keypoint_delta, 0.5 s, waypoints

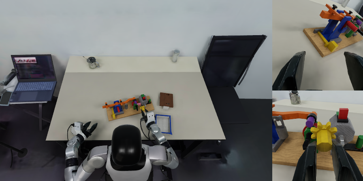R 74 972 513, -40 12 91, 92 2 40, 17. L -252 958 408, 47 25 85, 85 -38 -36, 51. Camera 1068, 2 82 57, 100 -2 0

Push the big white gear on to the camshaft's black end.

R511514511549540514519539495 L433516471482552502461521498
